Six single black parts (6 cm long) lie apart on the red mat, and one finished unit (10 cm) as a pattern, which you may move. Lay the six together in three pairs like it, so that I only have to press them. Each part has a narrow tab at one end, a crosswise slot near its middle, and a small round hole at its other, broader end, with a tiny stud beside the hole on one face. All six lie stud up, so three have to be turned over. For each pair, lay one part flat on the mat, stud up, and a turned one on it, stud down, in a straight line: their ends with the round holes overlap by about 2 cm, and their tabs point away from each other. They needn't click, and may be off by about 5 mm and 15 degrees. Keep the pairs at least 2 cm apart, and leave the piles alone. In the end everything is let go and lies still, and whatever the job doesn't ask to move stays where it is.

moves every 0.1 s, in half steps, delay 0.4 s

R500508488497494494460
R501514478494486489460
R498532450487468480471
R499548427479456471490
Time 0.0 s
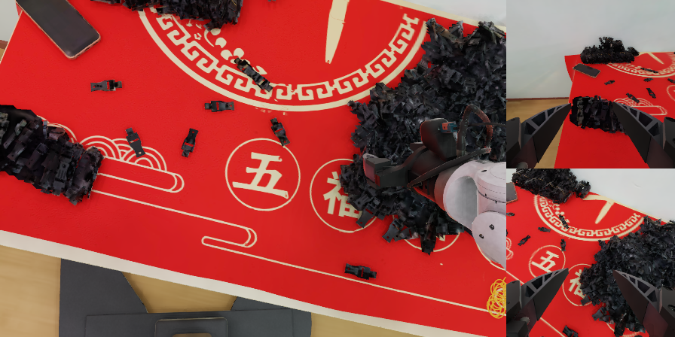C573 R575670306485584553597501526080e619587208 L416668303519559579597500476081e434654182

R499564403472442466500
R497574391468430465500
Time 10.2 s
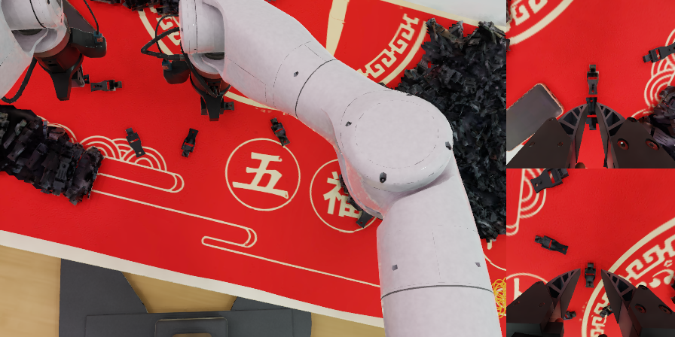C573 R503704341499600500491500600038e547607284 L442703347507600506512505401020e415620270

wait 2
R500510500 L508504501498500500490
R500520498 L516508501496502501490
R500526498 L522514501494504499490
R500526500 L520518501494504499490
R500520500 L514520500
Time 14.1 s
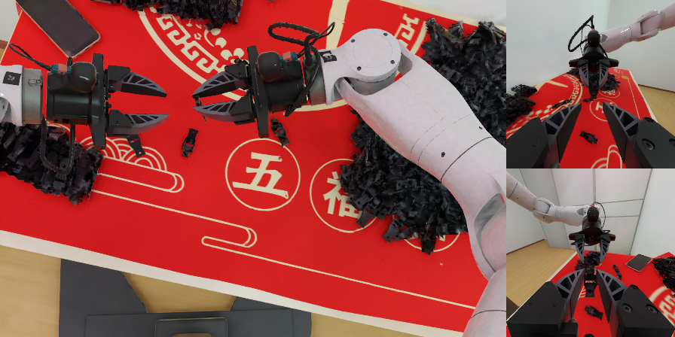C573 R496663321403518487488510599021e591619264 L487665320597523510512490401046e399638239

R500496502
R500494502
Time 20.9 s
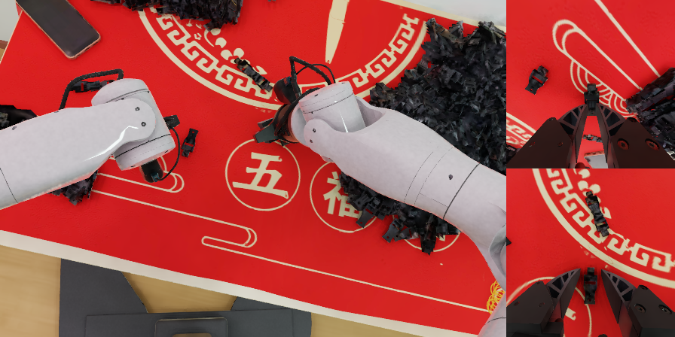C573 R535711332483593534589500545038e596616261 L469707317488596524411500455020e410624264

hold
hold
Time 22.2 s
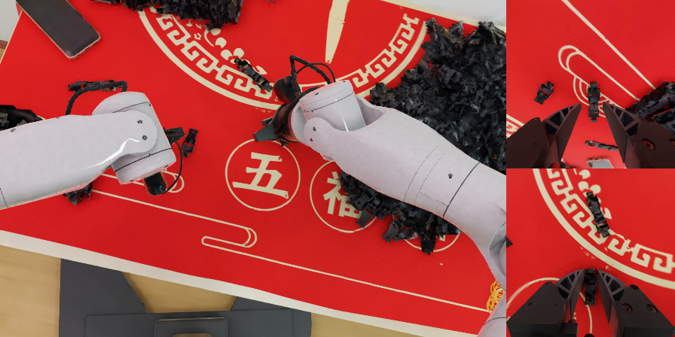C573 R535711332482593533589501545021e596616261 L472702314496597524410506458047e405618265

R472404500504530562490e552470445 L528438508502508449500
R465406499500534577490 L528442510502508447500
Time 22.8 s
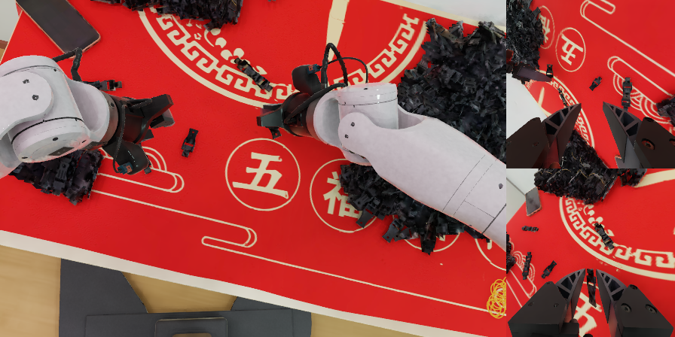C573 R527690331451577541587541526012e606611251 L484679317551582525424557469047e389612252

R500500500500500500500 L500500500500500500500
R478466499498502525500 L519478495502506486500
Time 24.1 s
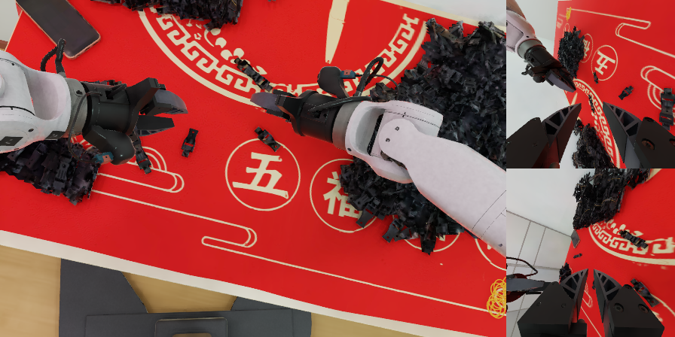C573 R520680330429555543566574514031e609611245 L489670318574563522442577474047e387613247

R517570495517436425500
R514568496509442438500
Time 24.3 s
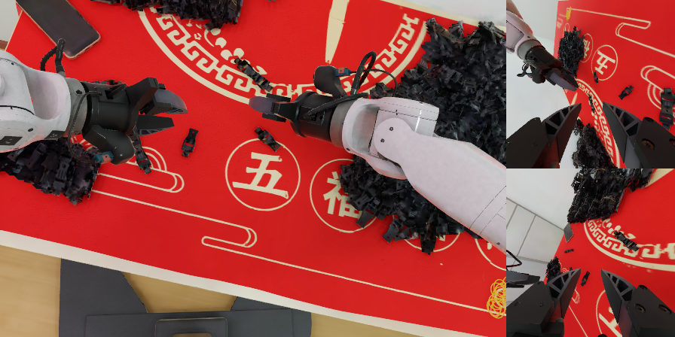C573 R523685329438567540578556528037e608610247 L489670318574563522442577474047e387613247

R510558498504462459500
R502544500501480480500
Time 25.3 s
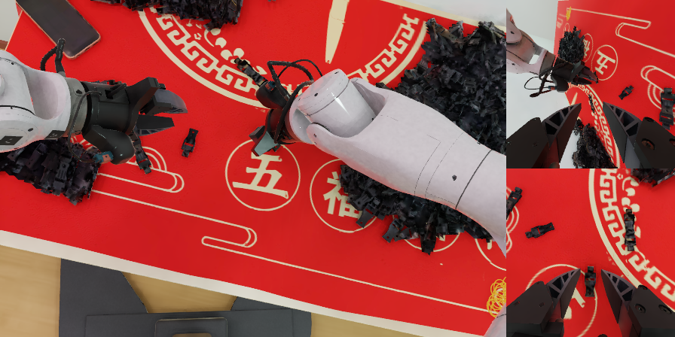C573 R528705327472593525567501574037e597610263 L489670318574563522442577474047e387613247

R502520502
R502526500
R502526498
R502520498
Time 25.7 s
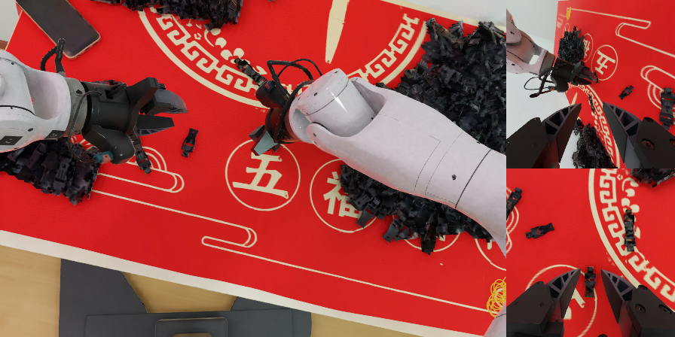C573 R528705328472593525567500574037e596610264 L489670318574563522442577474047e387613247

R500516498
R500508498
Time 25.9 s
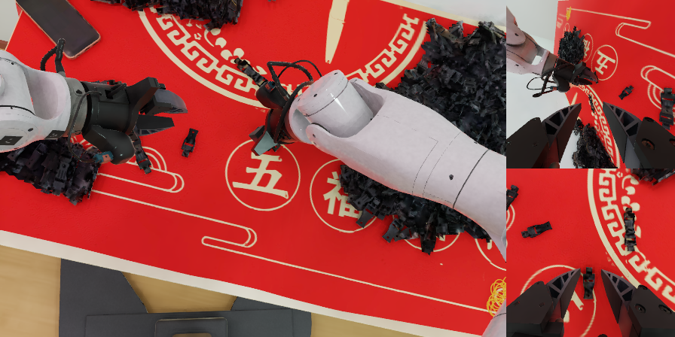C573 R528707328472593525567500574037e596611264 L489670318574563522442577474047e387613247

R500504498e499492504
Re499490504
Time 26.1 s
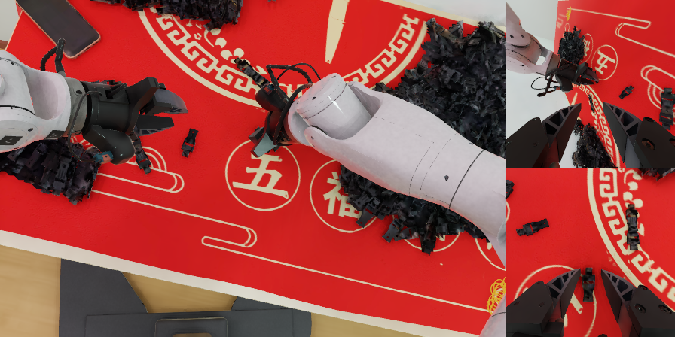C573 R528709328472593525567500574037e595611264 L489670318574563522442577474047e387613247

hold
hold
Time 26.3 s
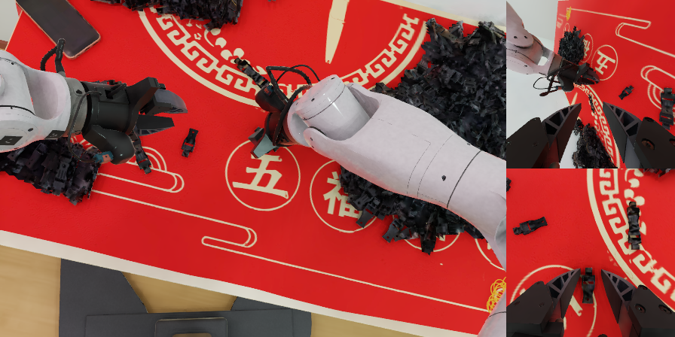C573 R528710328472593525567500574037e595611264 L489670318574563522442577474047e387613247

R500502498502500500493 L502500502500500498500
R499504494502500500493 L502498502501500496500
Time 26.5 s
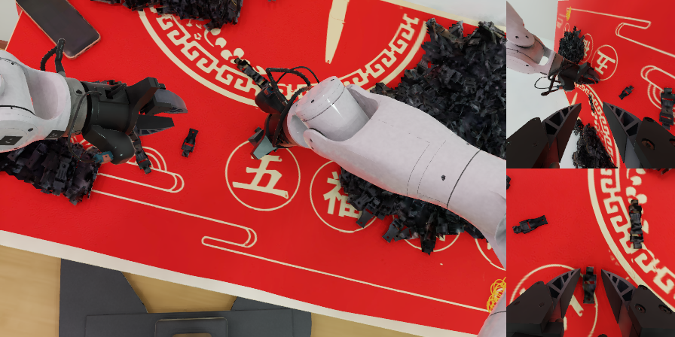C573 R528710328472593525567500574037e595611265 L489670318574563522442577474047e387613247

R499502492500500500486 L504494501501500492500
R501502496498500500486 L504494499500502490500
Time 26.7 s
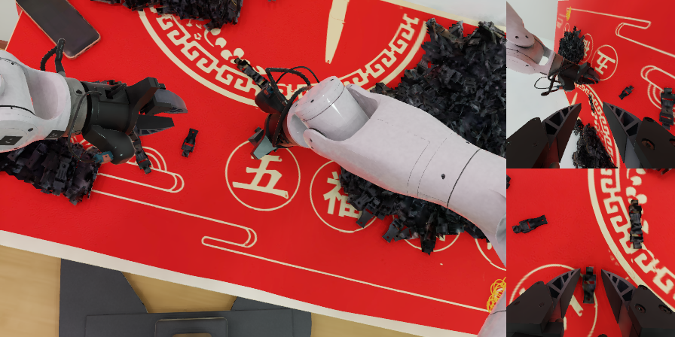C573 R528711327472593525567500574037e595611265 L489670318574563522442577474047e387613247

R502502498498500500486 L502492502500502486500
R502502498500500500487 L505490503500502484500
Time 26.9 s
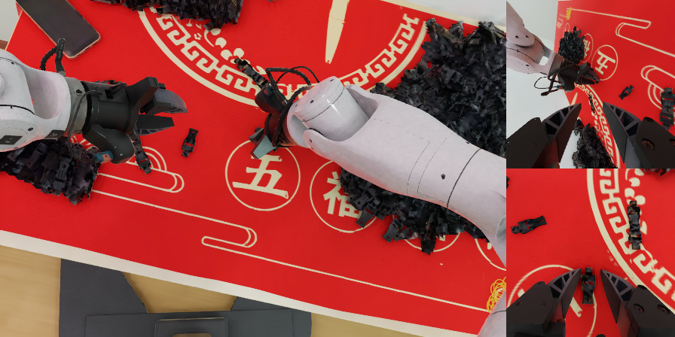C573 R528710328473593526567499574032e595611265 L490670319575562522443578474047e387613247

R500488498500502502493 L505492503498502484500
R500472498501504504493 L507492503498502484500
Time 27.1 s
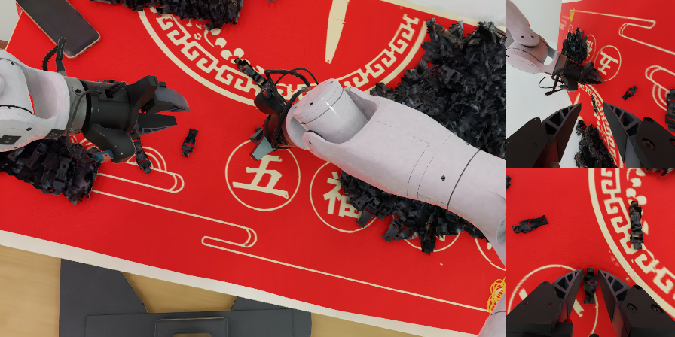C573 R528711327472593525567500574022e595611265 L491669319578559521446580475047e387613247

R490440502499518522493 L509490503500502484500
R483414505498532541490e546476458 L510490500500502484500
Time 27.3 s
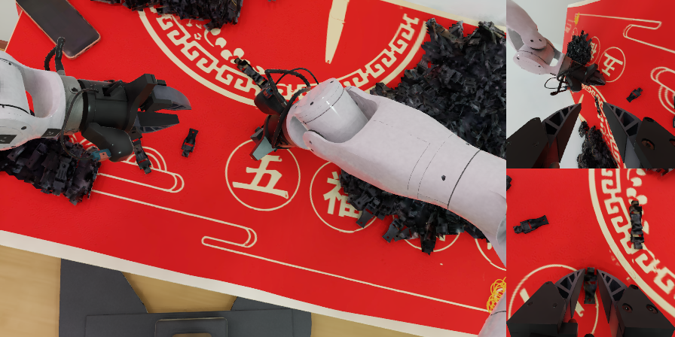C573 R528711327472593525567500574021e595611264 L491667319581554521450583476047e387614247

R479406507493544560490e552482443 L510492500500504484500
R474408504487550573490 L510492502500504484500
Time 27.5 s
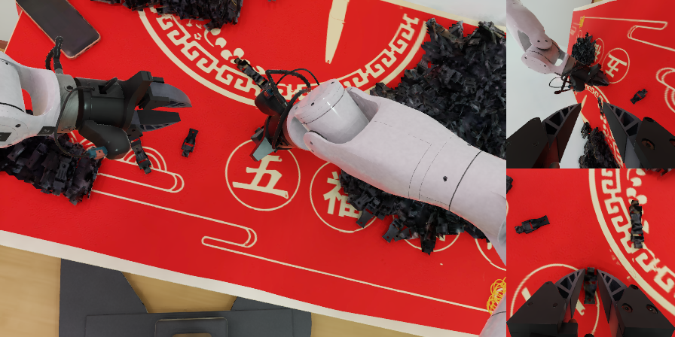C573 R528709327471592525568501573021e597610263 L492666319585550519455586476047e387615247

R476418504478550580490 L513492504500502484500
R476428502473544583490 L514492502500502484500
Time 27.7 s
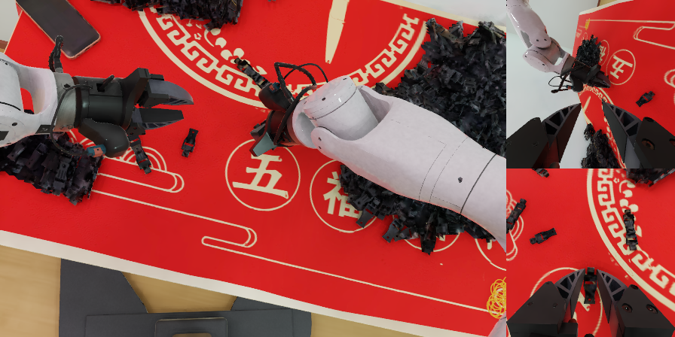C573 R525700327461588528575512565021e601608260 L493664320588544519460589476047e387615247

R479434505468538582490 L514494502500504484500
R478440503462532583490 L514494502500504484500
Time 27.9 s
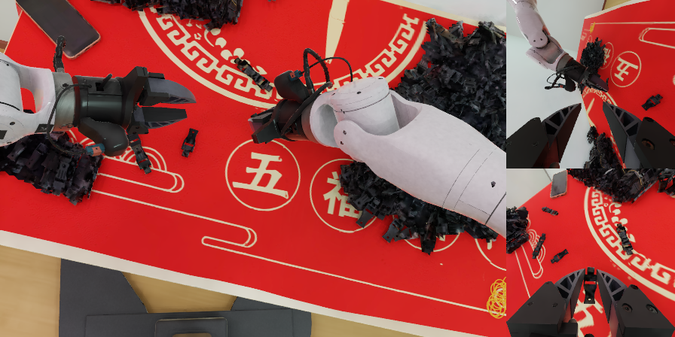C573 R521690328444576533579536550021e605607254 L494663320590539517465591477047e388617247

R477442506458522583490 L519494503500502484500
R474448504456514584490 L523494503498502486500
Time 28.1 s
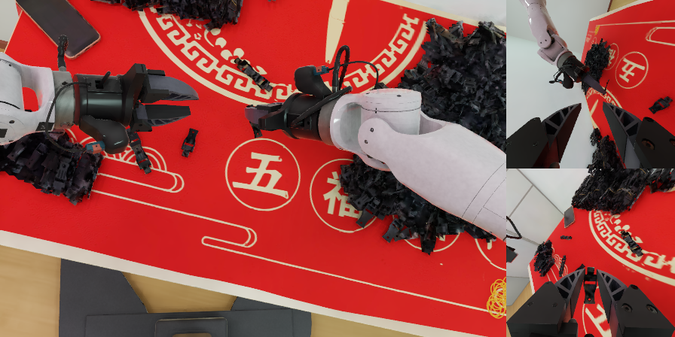C573 R517682328428559537569564533021e608608249 L496661320593534516470593477047e389618248

R474456504459506575490 L523498503498502488500
R476466502462500565490 L523498503498502490500
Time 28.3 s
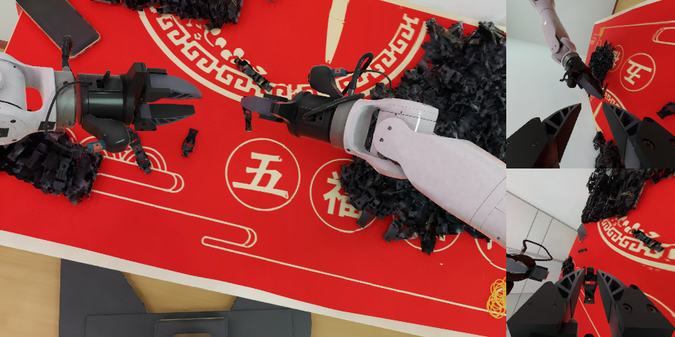C573 R515674328417540539549586515021e609610247 L497660321595528515476594478047e391620248

R485478504474500542490 L516504500
R490488502484498527490 L512504500
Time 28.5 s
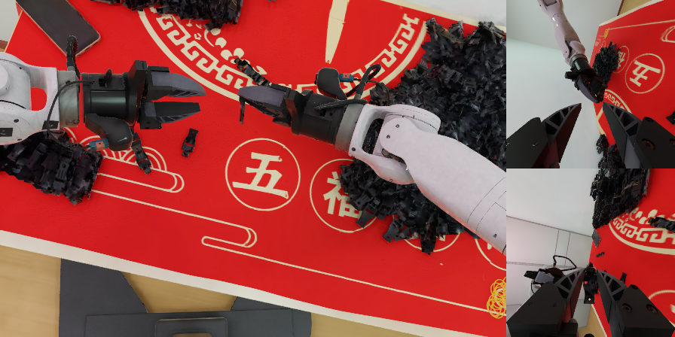C573 R512668328410519539520598499021e607614248 L499660321596523514480595478047e392621249

R496494501494498513490 L506504499
hold
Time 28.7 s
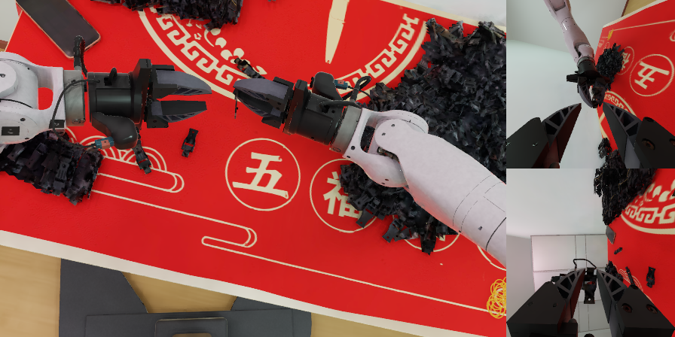C573 R509663328407502537495599484021e604617249 L501659322597520513484596477047e394623250

hold
hold
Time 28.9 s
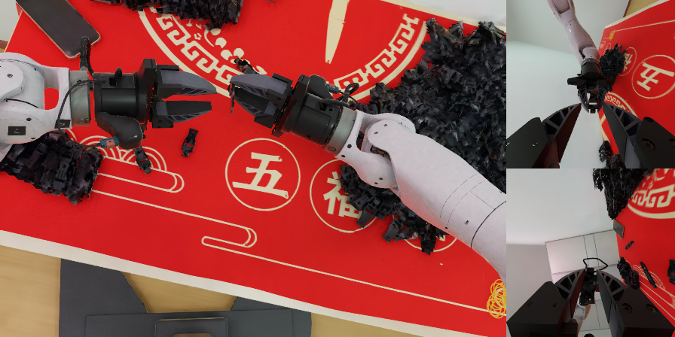C573 R508662328407495537486597478021e602620251 L503659322597519513484596477047e394623251

hold
hold
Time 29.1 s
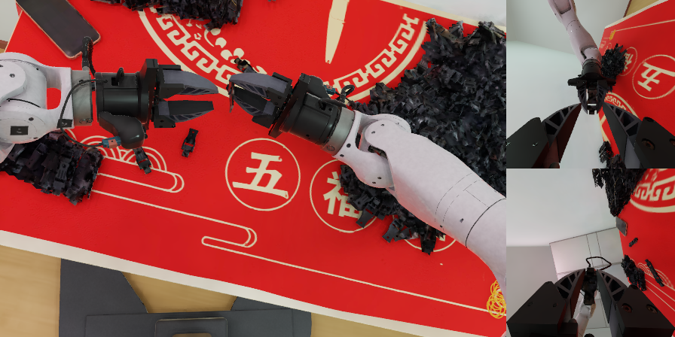C573 R508662329407493537484596478021e602620251 L503659322597519513484596477047e395623251

hold
hold
hold
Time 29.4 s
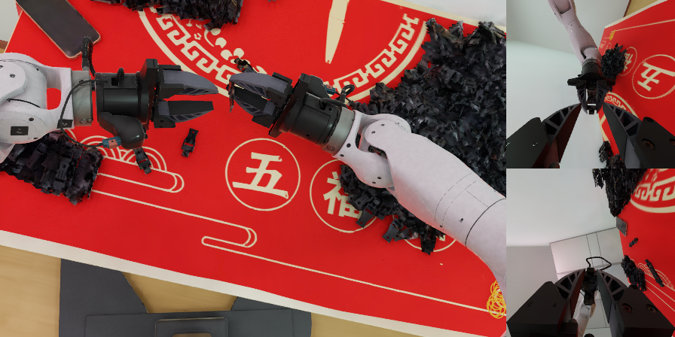C573 R508662329407493537484596478021e602620251 L503659322597519513484596477047e395623251

L512502498502500500495
L524504496504500499495
L532504495502502500493
L532506497502502500493
L524506500500502500493
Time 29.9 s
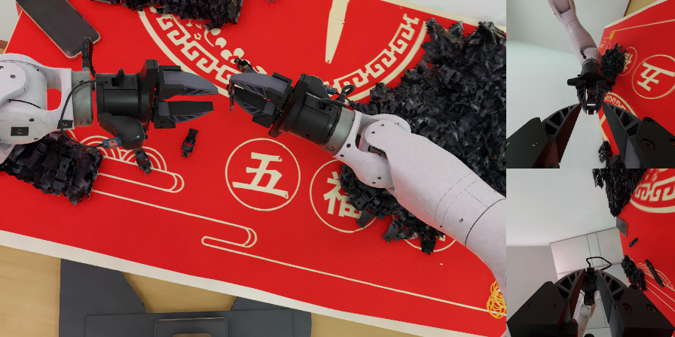C573 R508662329407493537484596478021e602621251 L503660322597519514484596478046e395624251

L514504502500500500493
L507502503500500500493
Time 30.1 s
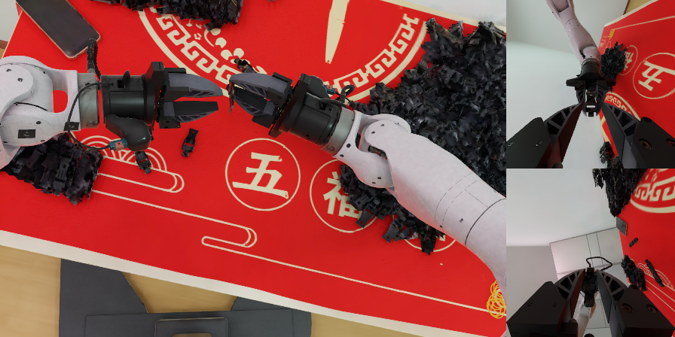C573 R508662329407493537484596478021e602621251 L506660321597519513484596479041e396625251

L502500502500500500493
L500500500500500500493
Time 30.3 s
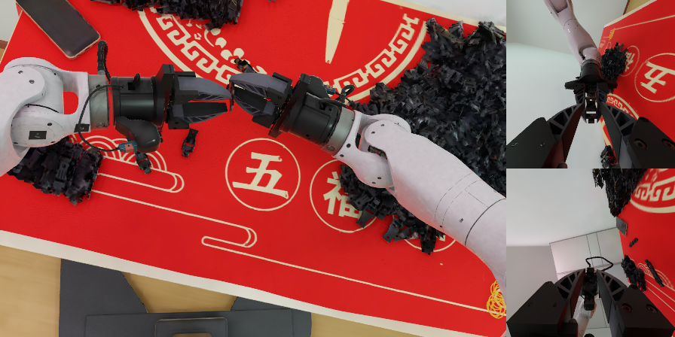C573 R508662329407493537484596478021e602621251 L509661321597519513484597480036e397626252

L498500502500500500493
L498500502500500500493
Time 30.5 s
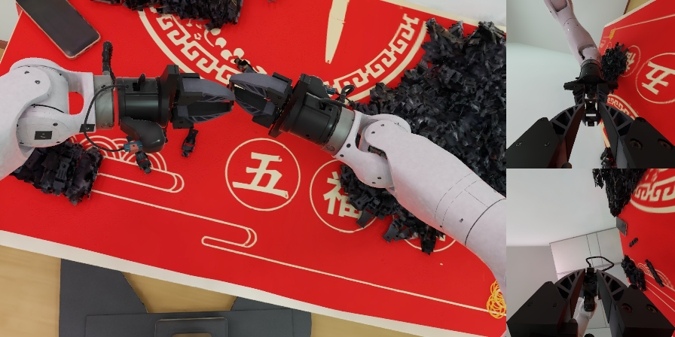C573 R508662329407493537484596478021e602621251 L510661321597519513484597479031e398626253

L498500502500500500493
L498502502500500502493
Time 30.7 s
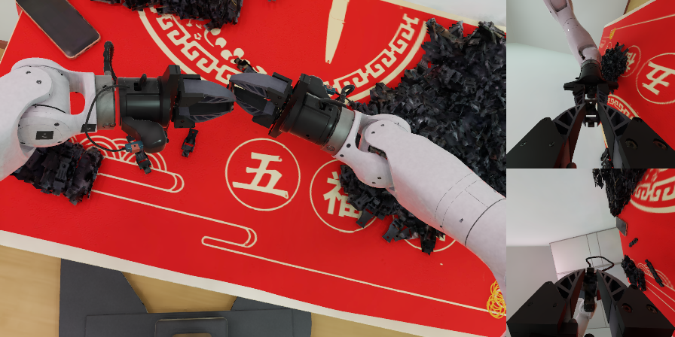C573 R508662329407493537484596478021e602621251 L510661321597519513484597479026e398626253

L498502502500500502493
L498502500500500500495
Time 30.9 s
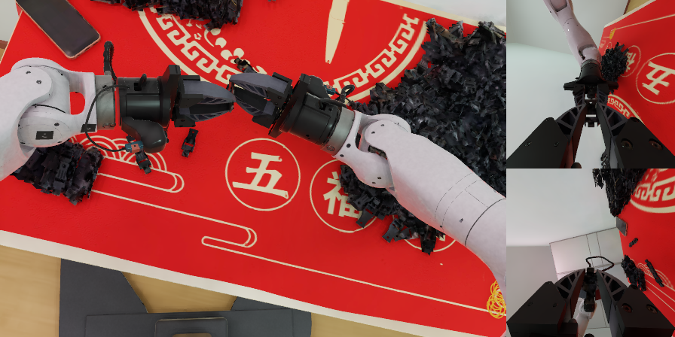C573 R508662328407493537484596478021e602621251 L510661321597518513484597479022e398626253

L500502500500500500495
L498502502500500500506
